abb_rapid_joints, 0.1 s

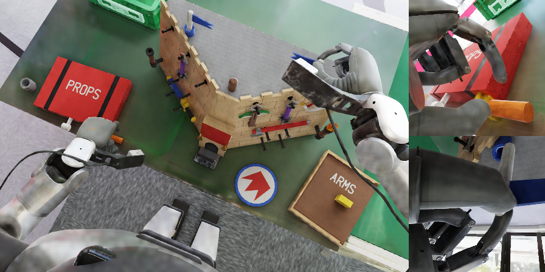R joints -83 -37 78 -93 -16 6 39, 547 -142 395, 13 54 -83, 99 -12 8, 10, tips 96 106 119, 78 138 116, 44 105 59, 26 112 67, 5 111 69. L joints 16 20 -13 -116 -71 -39 27, 291 304 51, 0 18 -98, -100 -3 0, 27, tips 47 -103 136, 37 -155 131, 12 -108 69, -7 -113 76, -29 -111 74. Camera 183 -33 974, 22 9 -97, 36 -93 0
T_ROB_R: MoveAbsJ [-82.8,-37.1,78.2,-92.9,-16.1,5.7,39.2], vmax, fine, tool0;
T_ROB_R: g_MoveTo 10.2;
T_ROB_R: Set_thumb [96.4,106.0,119.4];
T_ROB_R: Set_index [78.1,138.2,115.9];
T_ROB_R: Set_middle [44.2,104.8,59.5];
T_ROB_R: Set_ring [25.9,111.9,67.1];
T_ROB_R: Set_little [4.9,111.4,69.4];
T_ROB_L: MoveAbsJ [15.6,19.5,-13.0,-116.0,-71.3,-39.1,27.1], vmax, fine, tool0;
T_ROB_L: g_MoveTo 26.6;
T_ROB_L: Set_thumb [46.5,-103.1,136.3];
T_ROB_L: Set_index [37.3,-155.2,130.6];
T_ROB_L: Set_middle [11.9,-107.9,69.2];
T_ROB_L: Set_ring [-7.1,-113.0,75.6];
T_ROB_L: Set_little [-28.9,-110.5,74.2];

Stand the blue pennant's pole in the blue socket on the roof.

T_ROB_R: MoveAbsJ [-91.2,-37.1,89.0,-92.0,-18.8,2.4,39.4], vmax, fine, tool0;
T_ROB_R: g_MoveTo 0.0;
T_ROB_R: Set_thumb [96.5,105.2,119.6];
T_ROB_R: Set_index [78.1,138.1,115.8];
T_ROB_L: MoveAbsJ [15.6,19.4,-13.0,-115.9,-71.3,-39.0,26.9], vmax, fine, tool0;
T_ROB_L: g_MoveTo 30.9;
T_ROB_L: Set_thumb [46.5,-103.9,136.2];
T_ROB_L: Set_index [37.3,-155.0,130.5];
